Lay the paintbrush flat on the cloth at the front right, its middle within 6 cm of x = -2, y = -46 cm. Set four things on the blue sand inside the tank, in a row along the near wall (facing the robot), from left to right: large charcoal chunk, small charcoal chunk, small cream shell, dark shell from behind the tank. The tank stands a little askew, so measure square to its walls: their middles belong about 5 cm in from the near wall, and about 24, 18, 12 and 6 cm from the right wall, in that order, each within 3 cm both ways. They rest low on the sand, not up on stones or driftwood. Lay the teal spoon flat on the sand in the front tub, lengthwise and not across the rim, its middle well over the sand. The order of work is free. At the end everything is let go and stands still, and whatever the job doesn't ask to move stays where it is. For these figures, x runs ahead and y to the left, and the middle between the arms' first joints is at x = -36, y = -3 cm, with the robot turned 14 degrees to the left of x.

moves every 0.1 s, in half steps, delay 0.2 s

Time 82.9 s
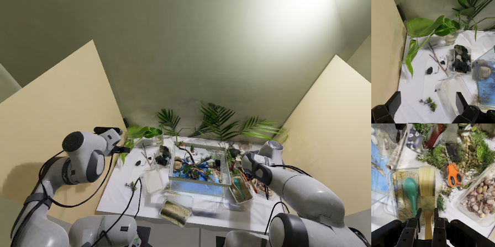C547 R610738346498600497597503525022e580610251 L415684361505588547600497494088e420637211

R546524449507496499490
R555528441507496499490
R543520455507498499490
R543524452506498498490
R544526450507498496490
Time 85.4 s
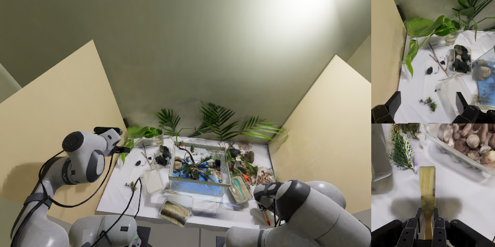C547 R633772313497600498599503513022e590612267 L415684361505588547600497494088e420637211

R500516503
R501512504
R502506506
R502504506
R504502507
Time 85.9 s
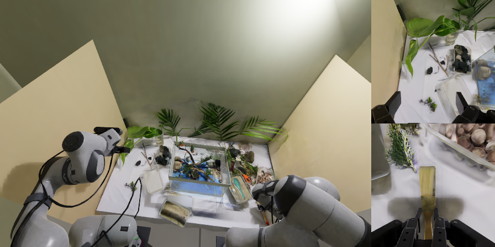C547 R633775312497600498599503513022e591613271 L415684361505588547600497494088e420637211

R504502507
R502502509
R502502509
R502502509
R504502507
R504502507
R501502504
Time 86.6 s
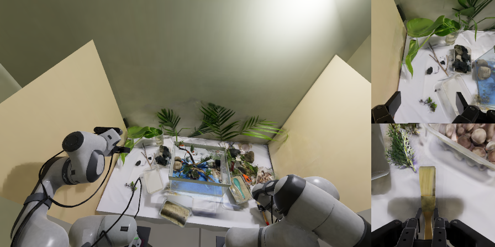C547 R633775312497600498599503513022e591613272 L415684361505588547600497494088e420637211

hold
hold
hold
hold
hold
hold
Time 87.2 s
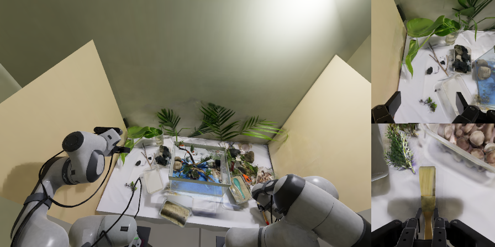C547 R633775313498600499599502513022e591613272 L415684361505588547600497494088e420637211

hold
hold
hold
hold
R500498500500500500516
